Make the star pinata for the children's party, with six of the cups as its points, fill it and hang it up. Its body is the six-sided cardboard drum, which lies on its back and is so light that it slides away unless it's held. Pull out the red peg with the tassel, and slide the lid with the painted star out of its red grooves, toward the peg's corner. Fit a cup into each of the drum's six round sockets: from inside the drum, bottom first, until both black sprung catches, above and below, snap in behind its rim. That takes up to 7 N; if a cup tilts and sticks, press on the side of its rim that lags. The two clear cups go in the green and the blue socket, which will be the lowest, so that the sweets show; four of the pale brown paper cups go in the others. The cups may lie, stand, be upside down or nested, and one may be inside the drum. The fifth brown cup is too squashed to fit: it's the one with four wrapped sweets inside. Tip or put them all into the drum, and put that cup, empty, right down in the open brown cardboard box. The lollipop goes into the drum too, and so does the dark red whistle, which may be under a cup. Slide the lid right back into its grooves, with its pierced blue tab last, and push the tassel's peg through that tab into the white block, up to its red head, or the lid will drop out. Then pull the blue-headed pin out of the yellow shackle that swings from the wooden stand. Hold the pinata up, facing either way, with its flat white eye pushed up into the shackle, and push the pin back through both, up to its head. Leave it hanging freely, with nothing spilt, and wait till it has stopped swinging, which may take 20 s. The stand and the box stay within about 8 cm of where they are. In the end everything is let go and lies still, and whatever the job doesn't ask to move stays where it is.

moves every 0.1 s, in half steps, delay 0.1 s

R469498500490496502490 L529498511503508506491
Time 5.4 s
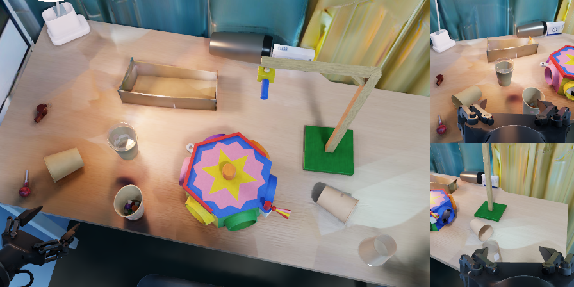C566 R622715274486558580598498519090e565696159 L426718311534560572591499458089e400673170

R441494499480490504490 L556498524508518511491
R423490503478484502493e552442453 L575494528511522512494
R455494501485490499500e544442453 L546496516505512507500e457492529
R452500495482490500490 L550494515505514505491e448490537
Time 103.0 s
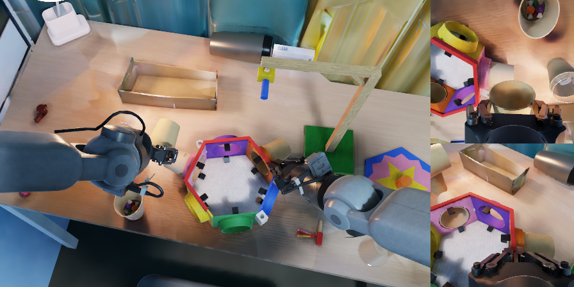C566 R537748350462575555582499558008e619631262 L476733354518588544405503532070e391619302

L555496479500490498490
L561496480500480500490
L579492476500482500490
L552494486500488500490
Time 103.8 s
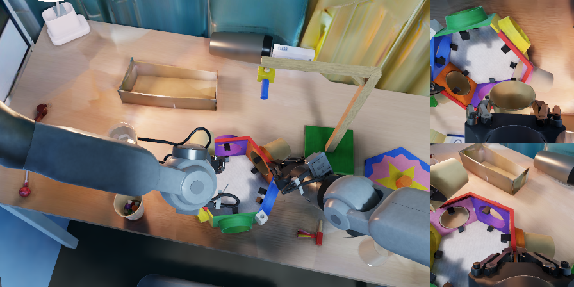C566 R537748350462575555582499558008e619631262 L499732346506588546400502508070e416625315

L543498490500490500490
L535500491500486500490
L540500488498490500490e555500510
L529498494500492500490e546494507
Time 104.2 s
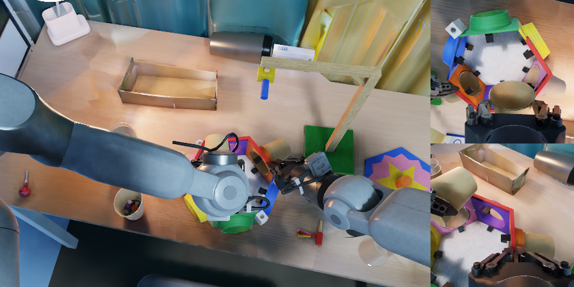C566 R537748350462575555582499558008e619631262 L507733343501589546400502500070e428628318

L524494497502494502490
L516498497500494502490
L516498497
L511498496500496500490
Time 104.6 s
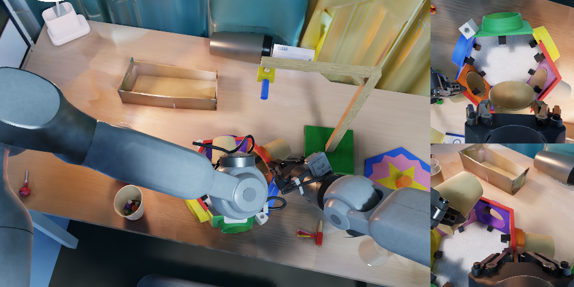C566 R537748350462575555582499558008e619631262 L512732342498589546400501496070e435627319

L511498496500494500490
L513500495
L513500495
L509498496500496500490
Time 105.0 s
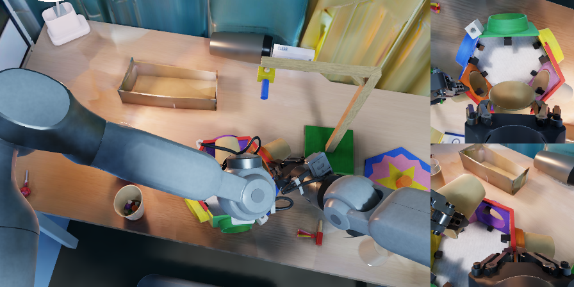C566 R537748350462575555582499558008e619631262 L514733341497589546400500493070e438628319

L506498497
L504498499
hold
hold
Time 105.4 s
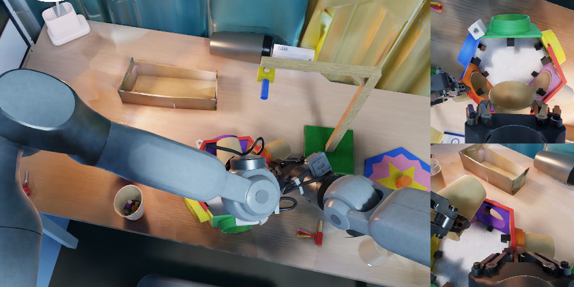C566 R537748350462575555582499558008e619631262 L514733341496589546400500491070e440629320

L504498497
L504498497
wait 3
L502530498498500498490
L501560496
L497566494496500501490
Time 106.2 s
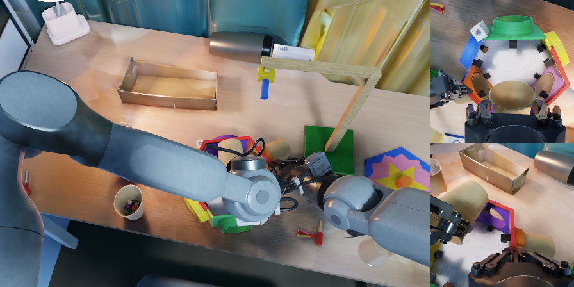C566 R537748350462575555582499558008e619631262 L515736340497589545400501491070e440631319

L497566496
L499568504
L496560501
L496560503e500556492
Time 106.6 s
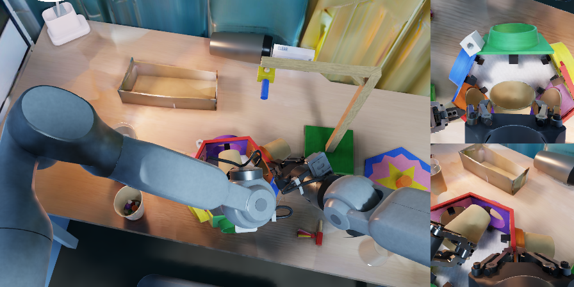C566 R537748350462575555582499558008e619631262 L515750340497590544400501491070e442639319

L499566504e500566488
L494562499
L496528521
L498506541
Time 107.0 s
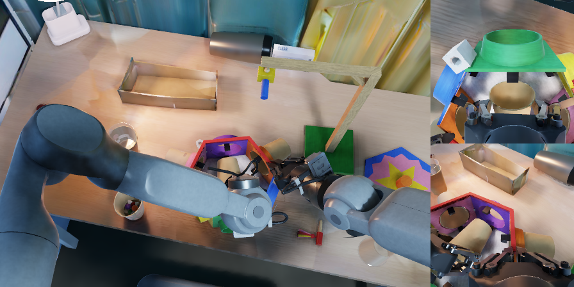C566 R537748350462575555582499558008e619631262 L515761341497590544400501491070e442649317

L494500554e485514497
L495498556e483516495
L492500551
L495500550
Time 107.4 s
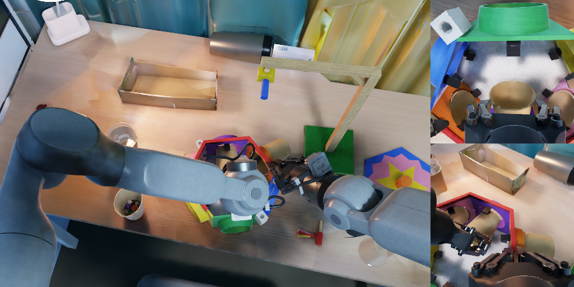C566 R537748350462575555582499558008e619631262 L514761350497590544400500491070e440651316

L494498554
L494498554
L497496535502498500514
L499496515502500500506e495508497
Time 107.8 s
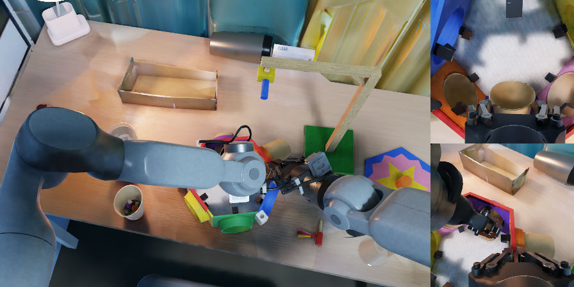C566 R537748350462575555582499558008e619631262 L513762359497590544400501491070e440651316

Le495508497
hold
hold
hold
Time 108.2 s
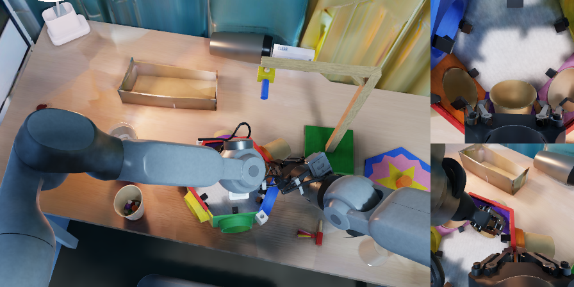C566 R537748350462575555582499558008e619631262 L513761360497590544400501491076e439651316

L500478482498500500508
L501454465498500500508
L510466449487500498506
L512492437475500497500
L504518458481500498476
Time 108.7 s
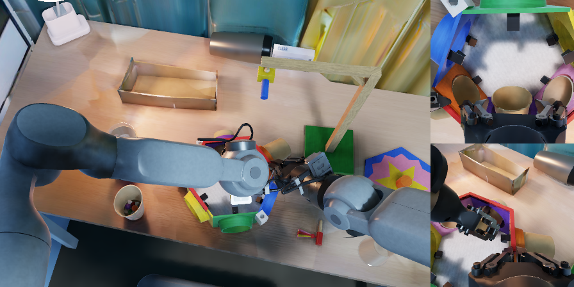C566 R537748350462575555582499558008e619631262 L514756352497593538400500491083e438649317

L503536483491500498475
L499550494496500501468
L496550503498500500481e506538489
L496534519500500500489e502530491
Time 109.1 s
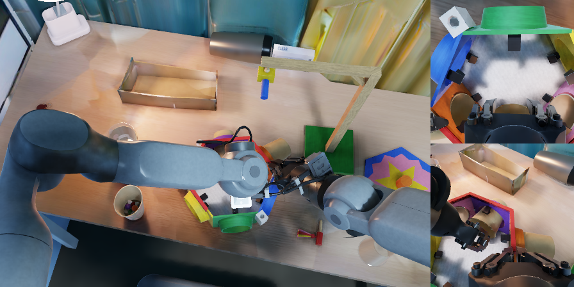C566 R537748350462575555582499558008e619631262 L515763348498595531400501491051e438653316

L494520532
L497506545
L497502547
L496500544
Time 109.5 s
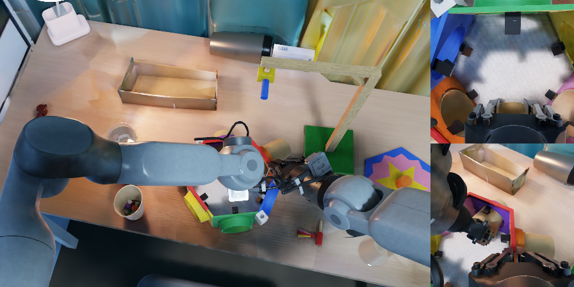C566 R537748350462575555582499558008e619631262 L514767354498595531400500492045e438656315

L496498542
L497496537
L498496533
L500496520e499510496
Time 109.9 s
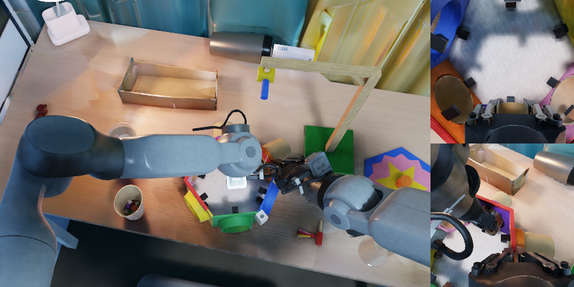C566 R537747350462574555582499558008e619631262 L513768360498595531400500492045e439656315

L498496513e497510496
L498486502
L498472502
L502460502
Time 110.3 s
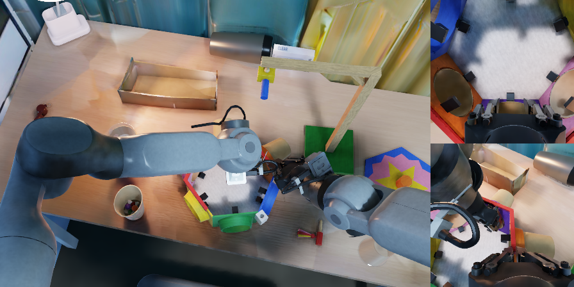C566 R537747350462574555582499558008e619631262 L513766362497595531400500491045e439656315

L504460501
L502460502
L502460502
L503476504
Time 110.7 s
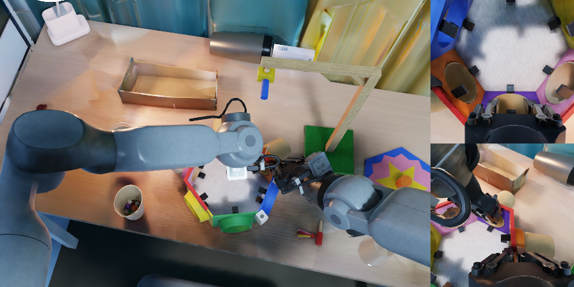C566 R537747350462574555582499558008e619631262 L513758362497595531400500491045e437653316

L502490502
L503484473
L506470448
L511474453
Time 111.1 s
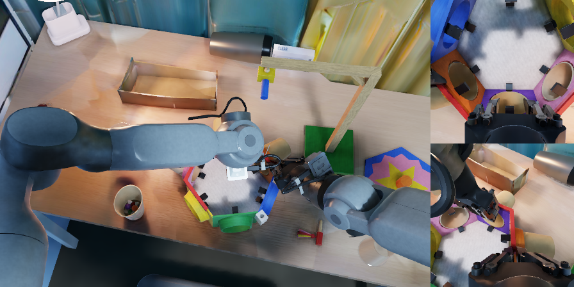C566 R537747350462574555582499558008e619631262 L512755359497595531400500490045e435651316

L510462455
L505446450
L512434445
L512432445
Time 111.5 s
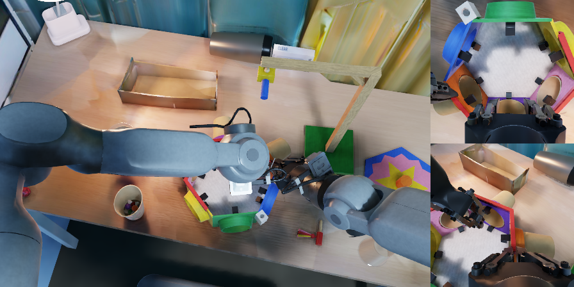C566 R537747350462574555582499558008e619631262 L513746348497595531400500490045e433647317

L506458470
L506484491e505478505
Le505484503
hold
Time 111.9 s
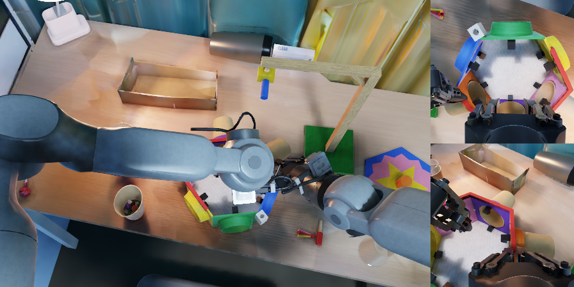C566 R537747350462574555582499558008e619631262 L514740343498595531400501491045e432643317

hold
hold
L473500507511500502511
L441502513521500502511
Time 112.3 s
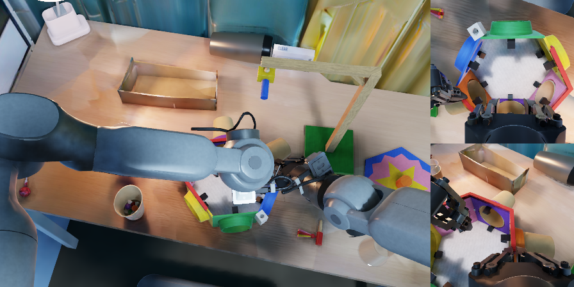C566 R537747350462574555582499558008e619631262 L514739344498594533400501491046e431642318

L425506511523502504508
L457504500513502502500e480470500
L459502500513502502512e484466501
L442496515523502502512
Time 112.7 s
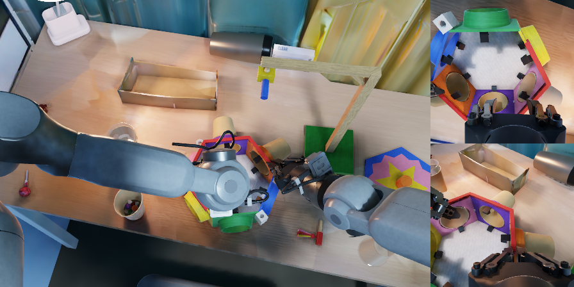C566 R537747350462574555582499558008e619631262 L503740346497589545400501491057e424639317

L423506511523500504508
L455504501513502502500
L456502503513502502512
L441498513523500502512
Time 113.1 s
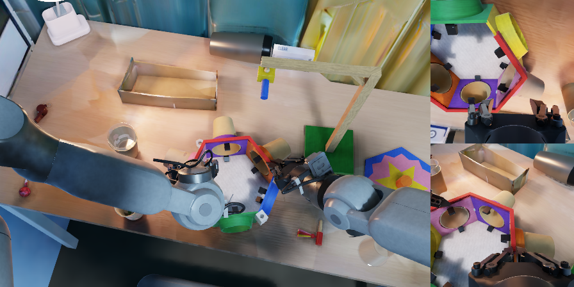C566 R537747350462574555582499558008e619631262 L492740348496582557400501492068e418636316

L422508509523500504508
L455506501513502504500
L454506503513500504511
L443500513520500500510e453528479
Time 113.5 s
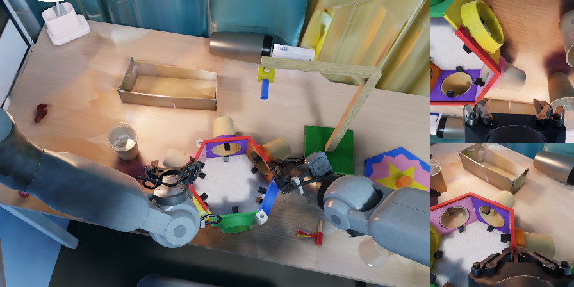C566 R537747350462574555582499558008e619631262 L481740351496573569400501493079e413637314

L420508509521500504507e437540468
L451510497511498502500
L455508499513498502500
L443500511523500502500e453532468
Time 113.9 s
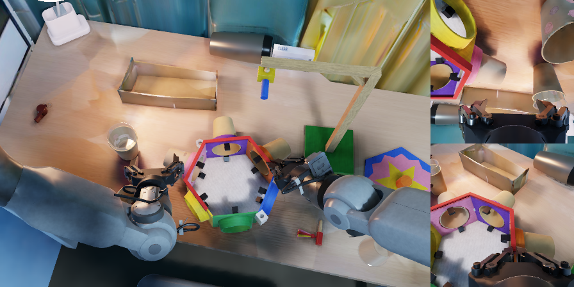C566 R537747350462574555582499558008e619631262 L470740353495563578400501493088e404641309

L423512505519500504500e439542457
L447512502511498502500
L460506506511498502500
L463502507513500502500e463530466
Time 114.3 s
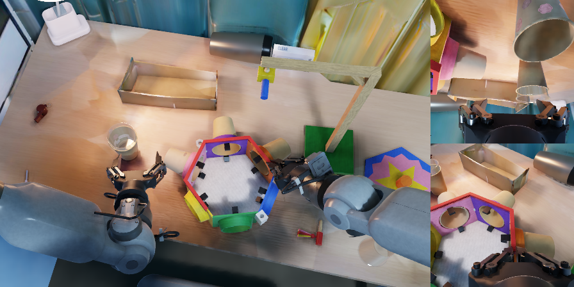C566 R537747350462574555582499558008e619631262 L459740355495552585400501494088e396646304

L456508505511498504500e455536458
L464508505509498502500
L476504505506498501500
L478502504506498501500e474522470
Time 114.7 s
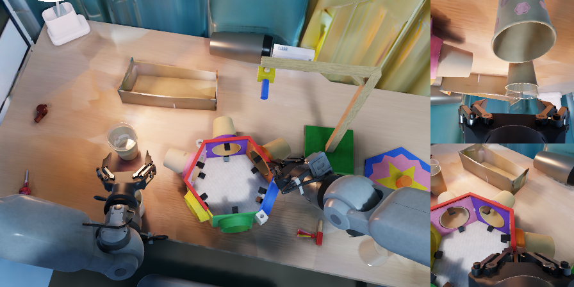C566 R537747350462574555582499558008e619631262 L453740356495545589400501494088e390651298

L482502503e468528463
L480506502502498502500
L487500505506500499500
L484502503e480518471
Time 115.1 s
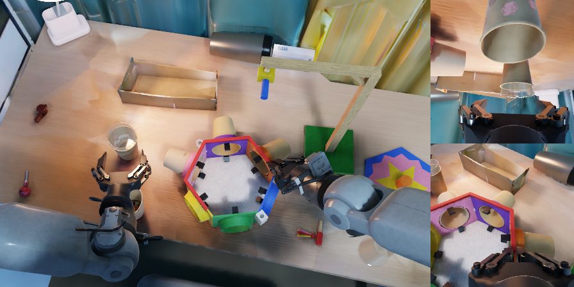C566 R537747350462574555582499558008e619631262 L450740356495542590400501494088e386654293

L482504503502500502500e475522464
L486502503
L494500501
Le497508493
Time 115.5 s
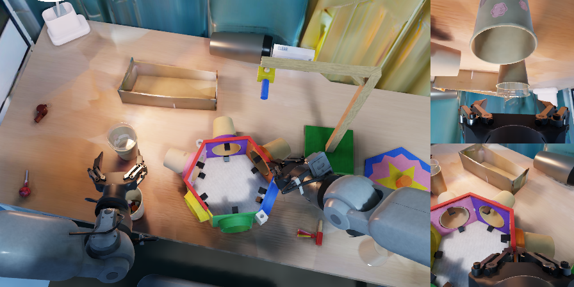C566 R537747350462574555582499558008e619631262 L448741357495541591400501494088e383657289

Le497508493
hold
hold
hold
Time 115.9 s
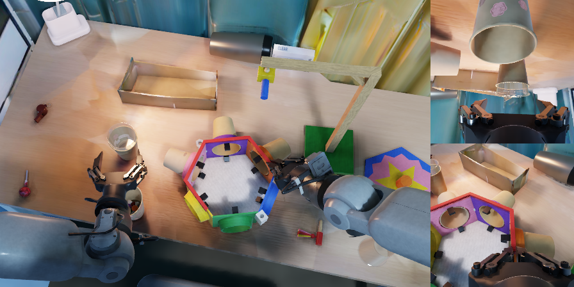C566 R537747350462574555582499558008e619631262 L448741357495541591400501494088e382658288

L494514524
L490526545
L488524551e504526489
L491520547e501530484
L490522543
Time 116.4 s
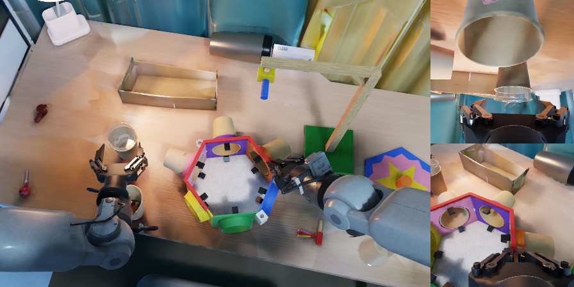C566 R537747350462574555582499558008e619631262 L448745364495541591400501495088e383660288

L492520540
L495512525
L496504511502498502460e500518488
L498502502500498500460e497516486
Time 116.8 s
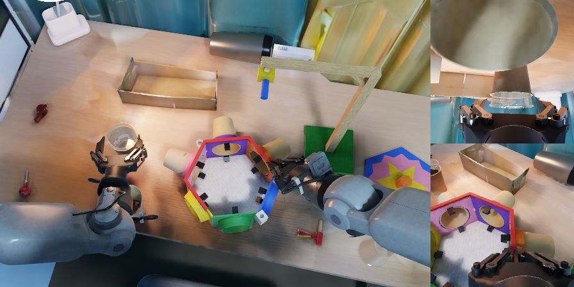C566 R537747350462574555582499558008e619631262 L447748370495540591400500494082e384663287

L498502498500498500460
L496502499500500500460
L498504498500500500460
L498502500500500500460
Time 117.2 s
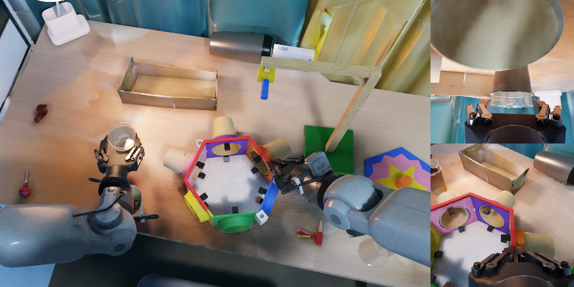C566 R537747350462574555582499558008e619631262 L447748371494540591400501494072e384664286

L498486500
L498470500
L500458500
L504458501e482492483
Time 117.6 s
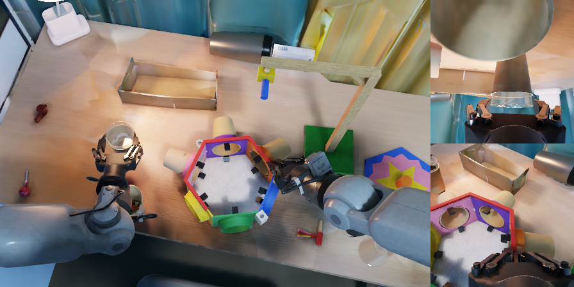C566 R537747350462574555582499558008e619631262 L446744370494540591400500494072e382663285

L502474502e487500486
L502492498
hold
hold
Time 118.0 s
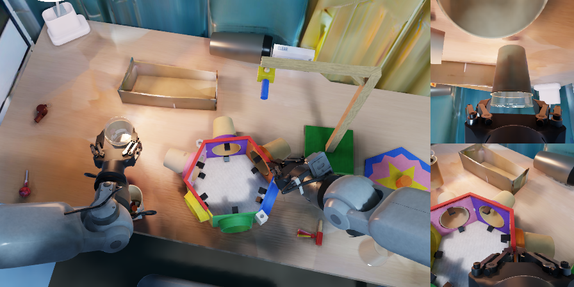C566 R537747350462574555582499558008e619631262 L446740371494540591400500494072e380661283

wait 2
R500494500 L502500512484500499490
R500488500 L503500524467500498490
R496490511500488502493 L507478533467500496490
R494492522500478502493 L511478526469500496490
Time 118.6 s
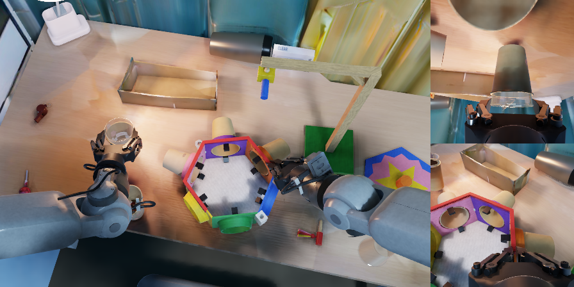C566 R536747349460575553580500560008e618630262 L446742372494555583400499494072e379658284

R499496535502470498493 L514480518467500496490
R491496538502464498493 L515480515467500496490
R490498541504462497493 L513478516467498496490
R488498541504462499493 L511482516467498496490
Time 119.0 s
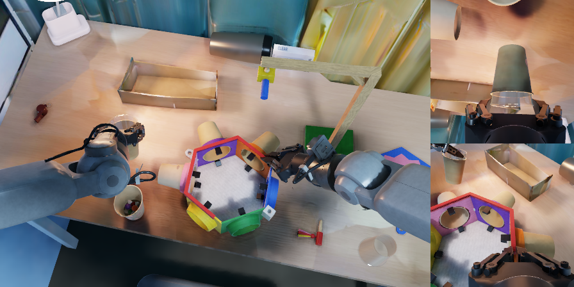C566 R533746353448574542563501577008e615628267 L449740374496576565400500494072e379652287

R483500538502462498493 L512480518467498496490
R481500536502462498493 L509482517467498498490
R483504526502474500493 L513480516467498498490
R491508518502486498493 L513482514467498496490
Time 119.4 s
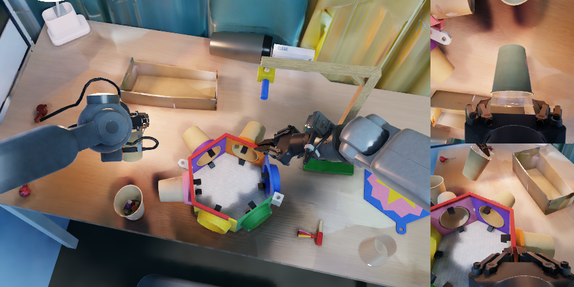C566 R529745359439574527540500591008e607629275 L452738374497591542400500494072e384649293

R495510505500492498493 L519480513467494496490
R497510505 L522480506467492496490
R500508502500500500523e502512498 L542476496473490495490e552470545
R502504500500500500523e505510495 L551472488479488498490e549464543
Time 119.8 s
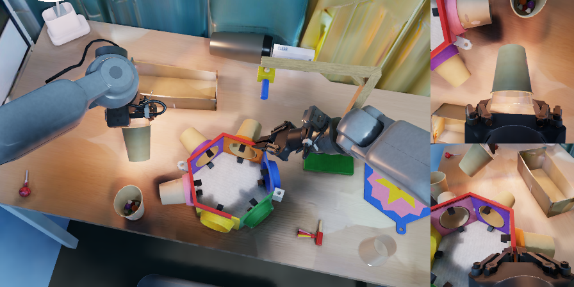C566 R528747361438575524536500593009e604630278 L458735373500599517400501491072e392647301

R502500502500502502519 L553474481482490500490
R504502501500502500505 L555478479481488498490
R504502501 L555478479481486498490
L561474478481486498490e553454532
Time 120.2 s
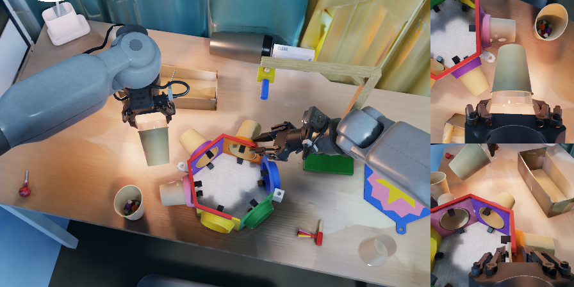C566 R528747360438574524536500593030e605631277 L470731367500600502402500482072e402642308

L537482491489492498490e533446524
R503472495500504500500 L502490508
R506442489500508500500 L489500506
R504436491502506502500
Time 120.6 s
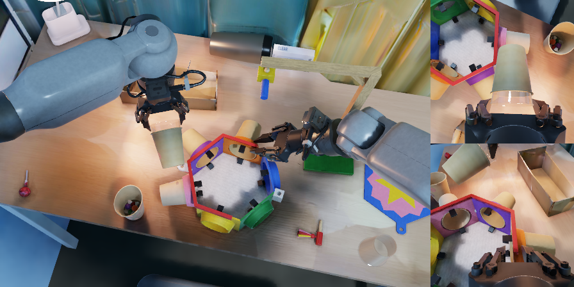C566 R528745359439575524537501593030e606630276 L476728365501600495402500478072e408636312

R482464483502520500500 Le505466505
R459490469500534498500 Le505460505
R436496445496534501500 L495496505
R439494449496536501500 L498498502
